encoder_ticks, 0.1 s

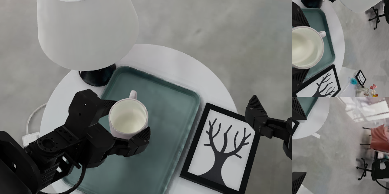R joints 4 -14 -9 -146 -32 82 -11, 479 -239 215, 80 11 -59, 15 -99 2, 108. L joints -1 27 -20 -132 26 65 -1, 440 48 121, 61 -45 -65, -59 -81 0, 83. Camera 155 -9 849, 42 4 -91, 10 -100 0
2089,1886,1940,388,1684,2985,1927,108,2033,2355,1825,551,2342,2793,2037,83

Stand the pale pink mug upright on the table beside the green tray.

2089,1886,1940,388,1684,2985,1927,108,2031,2354,1825,550,2342,2794,2038,42
